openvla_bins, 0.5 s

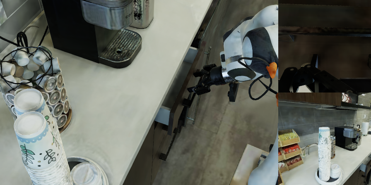R 219 -41 1439, -72 19 66, -37 71 -60, 88. Camera 996, 0 -64 -77

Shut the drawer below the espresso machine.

100 118 136 127 128 127 255
